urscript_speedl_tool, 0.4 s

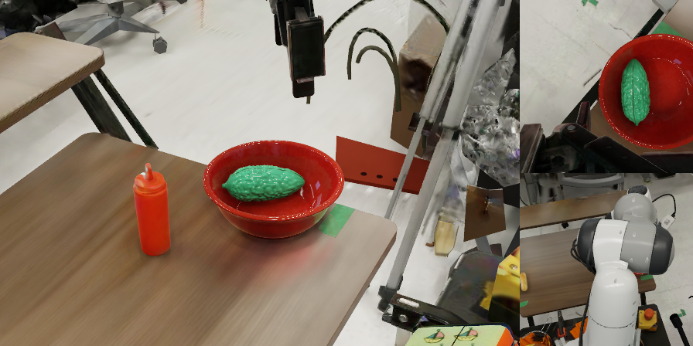R 37 374 746, 7 98 21, 17 20 -97, 88. Camera 556, 0 56 83, 100 0 0

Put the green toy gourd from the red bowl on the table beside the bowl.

speedl(in_tool([-0.070, 0.062, 0.125, 0.33, -0.23, -0.15]), a=5)
rq_move(1)
